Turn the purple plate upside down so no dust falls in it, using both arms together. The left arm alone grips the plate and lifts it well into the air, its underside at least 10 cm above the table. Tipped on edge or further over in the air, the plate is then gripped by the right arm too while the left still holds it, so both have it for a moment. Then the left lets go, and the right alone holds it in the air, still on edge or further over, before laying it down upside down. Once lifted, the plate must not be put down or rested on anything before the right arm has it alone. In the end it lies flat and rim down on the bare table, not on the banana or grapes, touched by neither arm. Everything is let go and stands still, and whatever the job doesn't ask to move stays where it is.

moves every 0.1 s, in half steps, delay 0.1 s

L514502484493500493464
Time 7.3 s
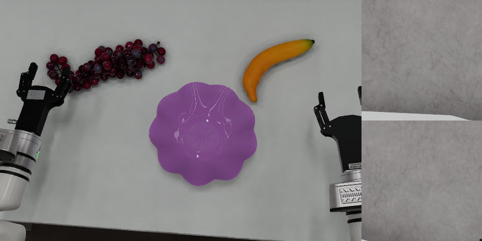C572 R572703325492499600597477508063e576659215 L435718344519510598597486482064e428666233

L528502470486500488465
L539506444479498483476e509536358
L544504434475498479493
L529504448482498484500
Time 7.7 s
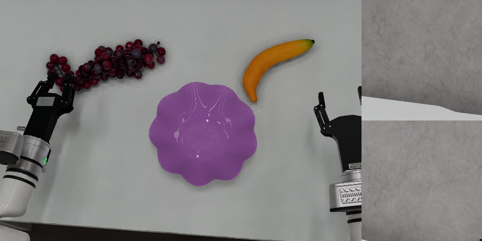C572 R572703325492499600597477508063e576659215 L445719337523519595594472483029e428670217

L522506453482496486500
L533510445477498481500
L530502454484500486500
L518506453482498488500
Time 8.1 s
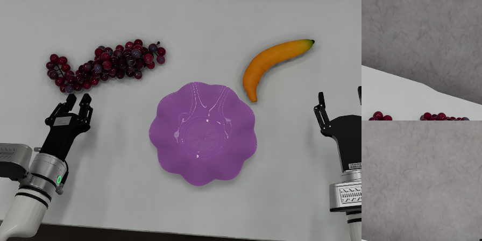C572 R572703325492499600597477508063e576659215 L452719327526529592591460487029e426670204

L531508447479498483500
L528504454484500486500
L524508452482498484500
L533508447477500481500
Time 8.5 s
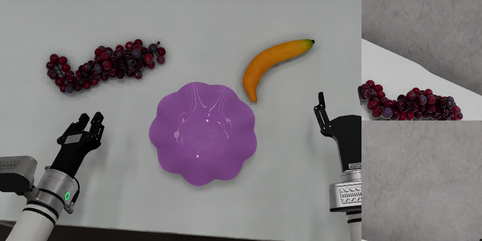C572 R572703325492499600597477508063e576659215 L458721319529536589586449493029e422669198

L526506456482500486500
L525508458482500486500
L535510449477500481500
L527506462484500486500
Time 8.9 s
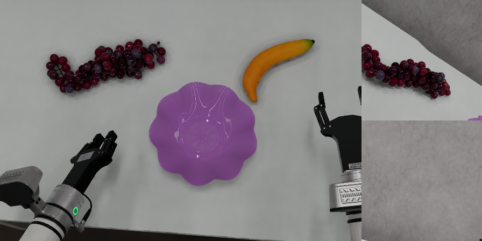C572 R572703325492499600597477508063e576659215 L466722309535545582578438501029e416666195

L525508462482500484500
L538514451475500477500e458484516
L542514450473502477500e449482529
L531512462478504485500
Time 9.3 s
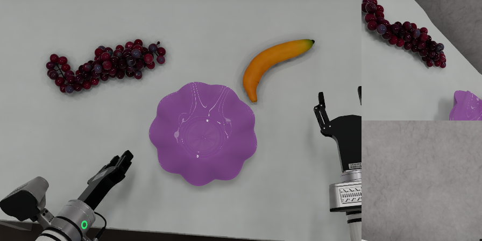C572 R572703325492499600597477508063e576659215 L474725299542552575567427513029e411664196

L519506479486502488500
L518508483486502486500
L522510483482500484500
L520512483484502486500
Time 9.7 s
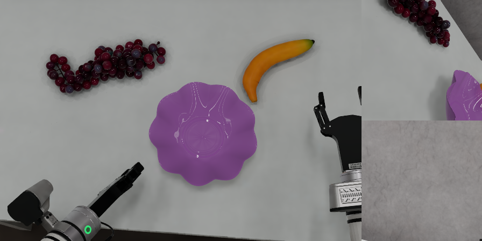C572 R572703325492499600597477508063e576659215 L479727293550556566558422524029e404661202

L517510490484502486500e470484546
L511510494484500488500e471482552
L508508501491504493500
L508508499491504491500
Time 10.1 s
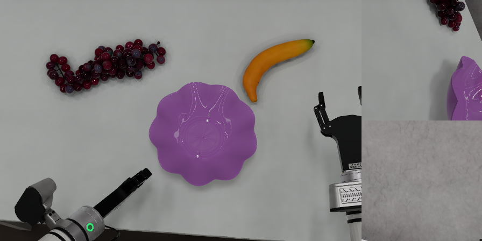C572 R572703325492499600597477508063e576659215 L483729291555558560550419532029e400659209

L504506497493502495500
L504506501493500495500
L508510503488500489500
L504510503491502491500e489486540
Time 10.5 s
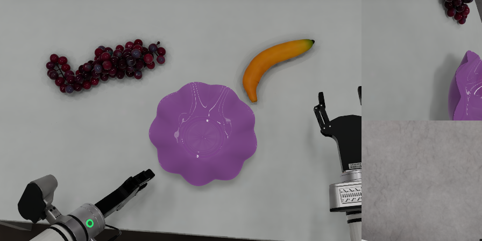C572 R572703325492499600597477508063e576659215 L484730291559558556545419537029e398658214

L499504506
hold
hold
hold
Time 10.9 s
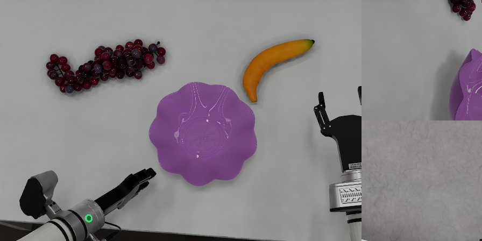C572 R572703325492499600597477508063e576659215 L485731292561558554544419539029e398657219

hold
L518514514
L534524528
L535516523
L531512520
L527516521
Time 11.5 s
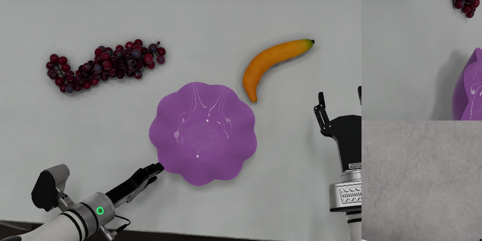C572 R572703325492499600597477508063e576659215 L489736296560559554544419538029e403660223

L527514521
L524510517
L520510513
L513506508
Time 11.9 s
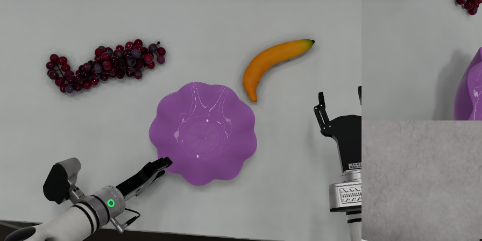C572 R572703325492499600597477508063e576659215 L493738299560559554544419538029e407661225

L513504506
L511504507
L513506508e510500515
L513506508e512502517
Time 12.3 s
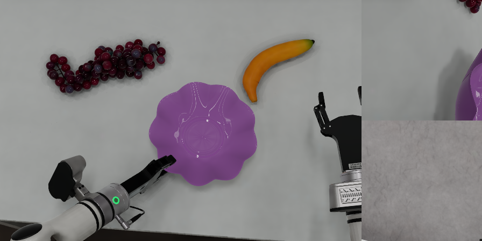C572 R572703325492499600597477508063e576659215 L494740301560559554543419539029e409662227

L513506506
L510502503
L506500501
L504498501
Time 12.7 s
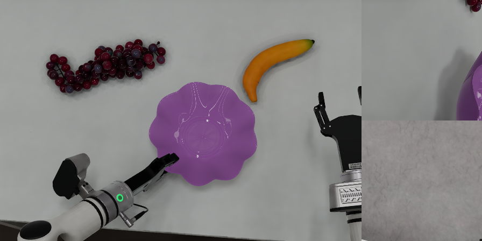C572 R572703325492499600597477508063e576659215 L496741302561559554544419539029e411663228

hold
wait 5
R500500500500500500471 L500500500500498500472
R500500500500500500471 L500500500500498500472
R500500500500500500481 L500500498500500500483
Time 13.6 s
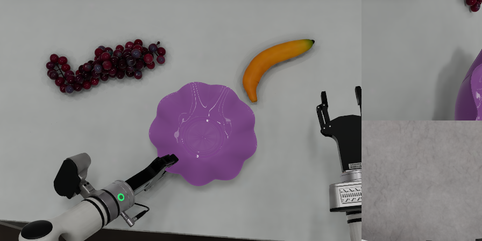C572 R572703325492499600597477508038e576659215 L496741302560558554543419539004e411663228

hold
hold
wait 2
R496498497500496500500 L500470500
R493494491500494500500 L500440500
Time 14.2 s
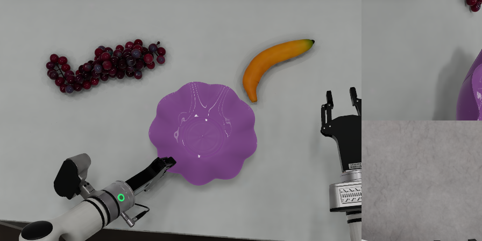C572 R572703325491499600597477508035e576659215 L496740301560558554544419539004e411662229

R495494493 L499448506
R494494487500494498500 L493450509513504506497
R487490482500488498500 L493440505524510511497
R494492485500492500500 L496454503519508506497
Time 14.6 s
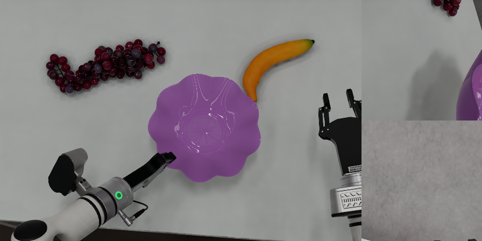C572 R569701323485498599596477514035e581658212 L497727302561556556548417530004e405658231

R496490482500494500500 L491460505519508508497
R485486476500490498500 L491450505528510512497e479488493
R486484470500488498500 L495436507534514512497
R488484469500488498500 L493442507534514514497
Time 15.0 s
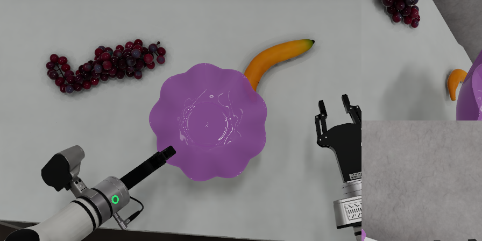C572 R566698319479498598595476520035e587655209 L496717302562549561555417510004e401656229

R486486470500488498500 L491446509532512514497
R486484470500488498500 L493446509532512512497
R488484467500490498500 L489450512532512512497
R486484468500490498500 L491456507532514512497
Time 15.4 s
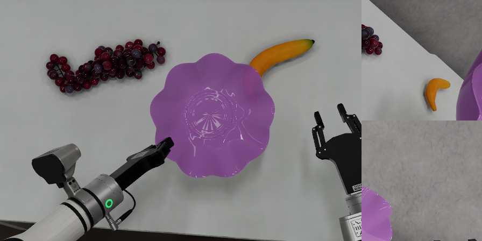C572 R563695313471498596593475528035e593652205 L495706304564540566562423486004e398655225

R486484468498488498500 L491458507532514512497
R486484470500488498500 L491462507532514514497
R486484470500490498500 L495464507532514512497
R482484470500490500500 L497466506532514510497e523526446
